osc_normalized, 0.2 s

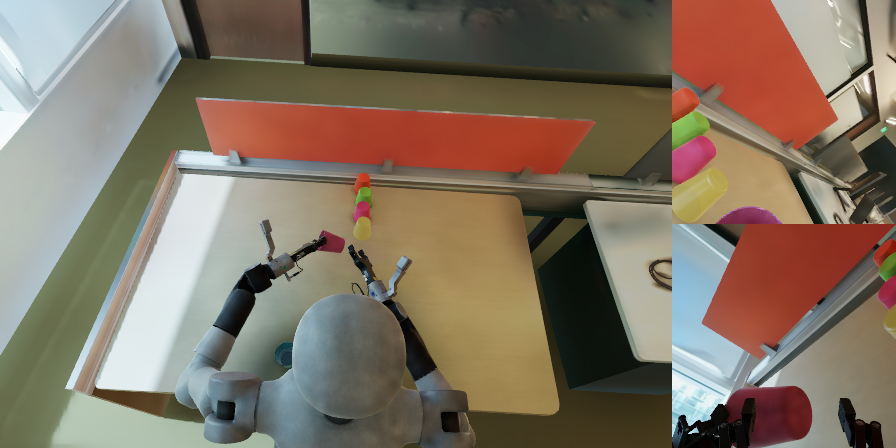R 536 -43 191, 90 44 -3, 23 -52 -82, 68. L 558 77 222, 66 -75 -5, -42 -42 81, 2. Camera -100 22 1344, 54 1 -84, 6 -100 3

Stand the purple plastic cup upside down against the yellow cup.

[-0.034, 0.003, 0.019, 0.180, -0.020, 0.007, -1.00, 0.026, -0.077, 0.057, -0.183, 0.008, 0.008, 1.00]
